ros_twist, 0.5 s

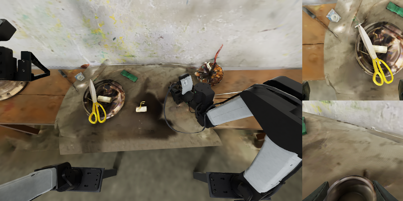R 416 -93 42, 78 53 -32, 56 -83 -1, 47. L 274 357 310, 49 2 -87, 0 -100 -2, 98. Camera 58 1 555, 47 4 -88, 3 -100 -2

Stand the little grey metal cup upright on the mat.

right_twist: {linear: {x: 0.001, y: 0.000, z: 0.001}, angular: {x: -0.01, y: 0.00, z: 0.00}}
right_gripper: {position: 0.068}
left_twist: {linear: {x: 0.000, y: 0.000, z: 0.000}, angular: {x: 0.00, y: 0.00, z: 0.00}}
left_gripper: {position: 0.098}
